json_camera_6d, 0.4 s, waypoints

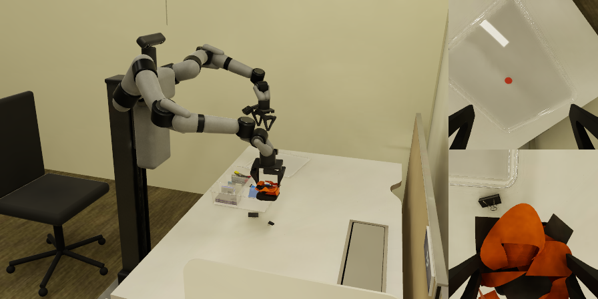R 162 127 1668, 7 88 46, 96 7 -26, 73. L 191 -114 2219, 0 94 34, -42 -31 86, 89. Camera 850, 0 -94 -34
{"right": {"position": [0.162, 0.127, 1.668], "rotation": [0.263, -0.462, 0.847, 0.963, 0.065, -0.263], "gripper": 0.073}, "left": {"position": [0.191, -0.114, 2.219], "rotation": [-0.909, 0.146, -0.391, -0.417, -0.308, 0.855], "gripper": 0.089}}

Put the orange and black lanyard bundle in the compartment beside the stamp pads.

{"right": {"position": [0.141, 0.109, 1.714], "rotation": [-0.224, -0.446, 0.866, 0.974, -0.074, 0.213], "gripper": 0.062}, "left": {"position": [0.191, -0.114, 2.219], "rotation": [-0.909, 0.146, -0.391, -0.417, -0.308, 0.855], "gripper": 0.089}}
